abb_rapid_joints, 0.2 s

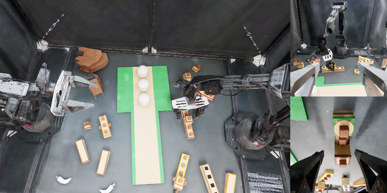R joints -20 3 37 15 58 48, 51 -194 36, -26 -5 -97, 20 -98 0, 63. L joints 3 -54 70 1 -15 -2, 10 170 292, 2 -100 -1, -100 -3 4, 63. Camera -260 -17 867, 44 2 -90, 8 -100 1
T_ROB_R: MoveAbsJ [-20.4,2.7,36.8,14.7,58.5,48.4], vmax, fine, tool0;
T_ROB_R: g_MoveTo 62.6;
T_ROB_L: MoveAbsJ [3.1,-54.0,69.6,1.3,-15.4,-2.3], vmax, fine, tool0;
T_ROB_L: g_MoveTo 62.6;

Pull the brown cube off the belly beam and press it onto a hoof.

T_ROB_R: MoveAbsJ [-19.9,2.3,37.8,14.4,58.5,48.1], vmax, fine, tool0;
